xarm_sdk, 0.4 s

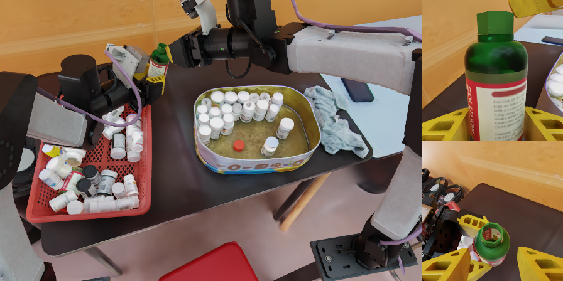R 431 31 210, 47 77 -43, 75 -61 -27, 38. L 431 82 135, 59 -79 -15, -80 -60 -3, 39. Camera -59 78 640, 50 -16 -85, -17 -98 8
right.set_servo_cartesian([431.3, 30.8, 210.5, -148.0, -59.8, 22.7])
right.set_gripper_position(345)
left.set_servo_cartesian([431.5, 82.3, 135.0, -169.9, -81.0, -63.3])
left.set_gripper_position(351)

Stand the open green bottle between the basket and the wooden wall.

right.set_servo_cartesian([428.9, 32.5, 217.1, -147.2, -60.9, 22.8])
right.set_gripper_position(354)
left.set_servo_cartesian([431.4, 82.2, 135.1, -169.9, -81.0, -63.3])
left.set_gripper_position(224)
